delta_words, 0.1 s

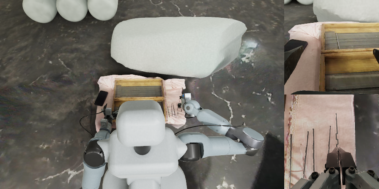R 285 1232 612, -3 87 50, 100 0 7, 3. L -242 1148 580, 11 27 96, 99 -2 -11, 101. Camera 1533, -2 87 50, 100 2 0

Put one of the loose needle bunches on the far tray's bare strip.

R left 2 up 2 tipaway 0 close 3
